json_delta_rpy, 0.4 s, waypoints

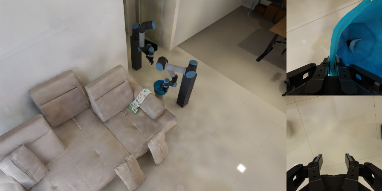R 79 -127 486, 0 0 -100, -20 -98 0, 48. L 251 372 327, -6 -11 -99, -42 -90 12, 9. Camera 1811 1575 2677, -42 -46 -79, -74 67 1

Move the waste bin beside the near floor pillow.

{"right": {"position": {"x": 0.0, "y": 0.1, "z": 0.0}, "rotation": {"roll": 0.0, "pitch": -0.1, "yaw": 0.0}}, "left": {"position": {"x": 65.3, "y": 141.5, "z": 9.5}, "rotation": {"roll": 0.3, "pitch": -0.6, "yaw": 5.2}, "grip": 0.00}}
